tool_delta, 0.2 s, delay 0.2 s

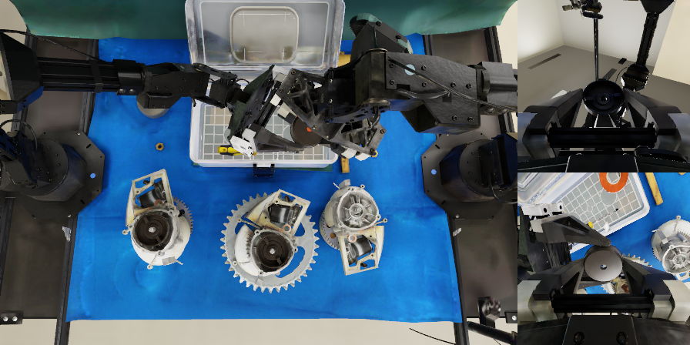R 79 508 177, -16 98 11, 84 19 -50, 52. L 71 523 180, 87 -12 -48, 48 1 88, 52. Camera 784, 0 98 21, 100 0 0

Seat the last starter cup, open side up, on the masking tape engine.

R500500500500500500465 L485496502501497501459
